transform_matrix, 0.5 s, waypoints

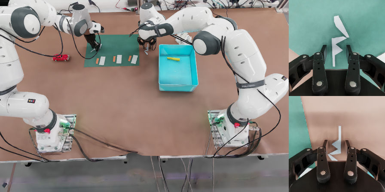R 591 -51 12, 0 0 -100, -3 -100 0, 41. L 595 342 14, -1 0 -100, -68 -73 0, 41. Camera -305 -22 1028, 43 0 -90, -3 -100 -2
right matrix: 0.999 -0.034 0.000 0.591 -0.034 -0.999 -0.002 -0.051 0.000 0.002 -1.000 0.012; gripper: 0.041
left matrix: 0.733 -0.680 -0.006 0.595 -0.680 -0.733 0.004 0.342 -0.007 0.001 -1.000 0.014; gripper: 0.041

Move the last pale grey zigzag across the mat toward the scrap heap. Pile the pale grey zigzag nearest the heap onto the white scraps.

right matrix: 0.999 -0.034 -0.004 0.591 -0.034 -0.999 -0.007 -0.051 -0.004 0.007 -1.000 0.014; gripper: 0.001
left matrix: 0.732 -0.681 0.002 0.595 -0.681 -0.732 0.000 0.341 0.001 -0.002 -1.000 0.016; gripper: 0.001
